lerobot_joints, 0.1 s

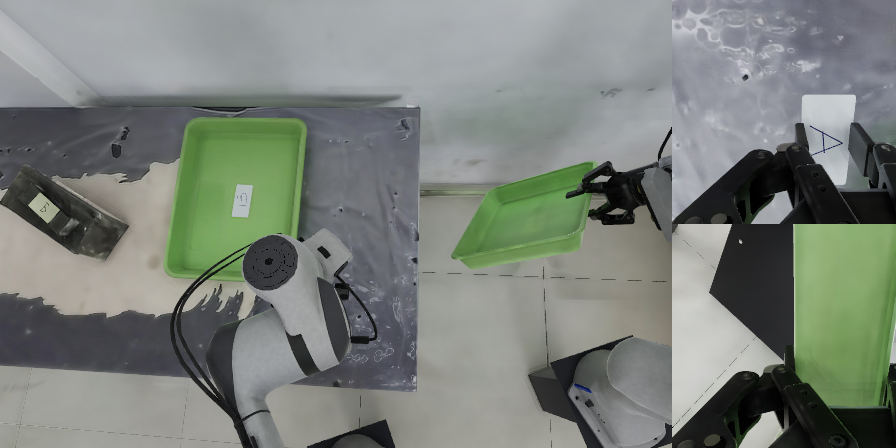R joints -45 -7 12 -149 51 108 -1, 378 -340 -63, 17 77 -62, 86 19 47, 50. L joints 15 -39 -21 -141 -15 103 22, 353 234 96, -1 -1 -100, 36 93 -1, 35. Camera 210 134 999, 28 2 -96, -32 -94 -12
{"right_j1.pos": -44.6, "right_j2.pos": -7.2, "right_j3.pos": 11.7, "right_j4.pos": -148.8, "right_j5.pos": 51.0, "right_j6.pos": 107.5, "right_j7.pos": -1.3, "right_grip.pos": 57, "left_j1.pos": 15.3, "left_j2.pos": -38.5, "left_j3.pos": -21.1, "left_j4.pos": -141.0, "left_j5.pos": -14.8, "left_j6.pos": 103.3, "left_j7.pos": 22.1, "left_grip.pos": 40}

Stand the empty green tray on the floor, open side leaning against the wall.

{"right_j1.pos": -44.3, "right_j2.pos": 2.1, "right_j3.pos": 13.2, "right_j4.pos": -142.4, "right_j5.pos": 46.1, "right_j6.pos": 112.2, "right_j7.pos": 5.6, "right_grip.pos": 11, "left_j1.pos": 15.1, "left_j2.pos": -42.8, "left_j3.pos": -19.3, "left_j4.pos": -145.2, "left_j5.pos": -14.3, "left_j6.pos": 103.5, "left_j7.pos": 24.5, "left_grip.pos": 0}
